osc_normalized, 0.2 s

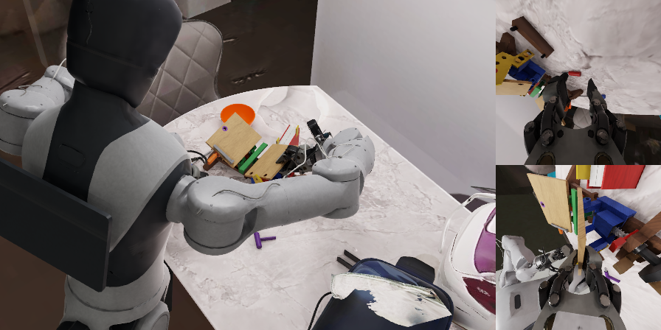R 491 -134 135, -5 83 -55, 5 -55 -83, 8. L 329 34 75, 37 -17 -91, -51 78 -35, 32. Camera -613 -669 1398, 60 35 -72, 50 -87 0

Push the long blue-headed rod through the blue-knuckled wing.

[0.001, -0.001, 0.004, 0.000, 0.000, 0.000, 1.00, 0.015, 0.128, -0.016, 0.090, 0.007, -0.204, 0.46]
